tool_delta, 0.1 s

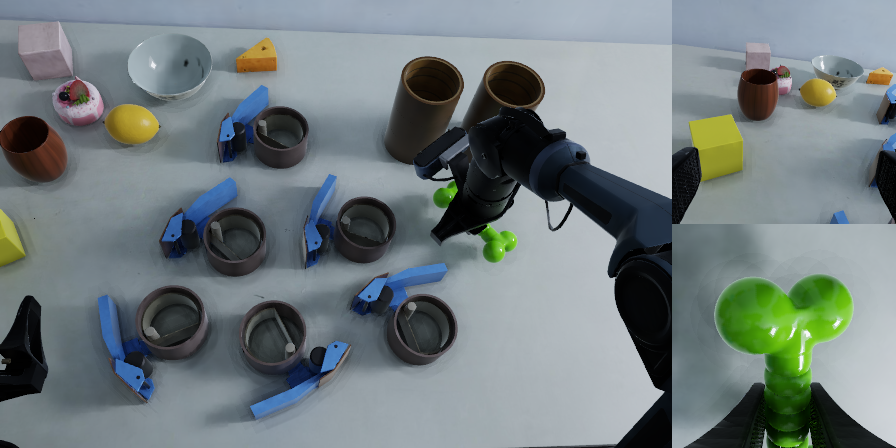R 253 662 364, 17 98 12, 77 -21 61, 23. L -304 531 163, -6 23 97, 99 -10 8, 100. Camera 704, 8 88 46, 100 -9 0

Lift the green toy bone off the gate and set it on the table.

R501499504500501500490
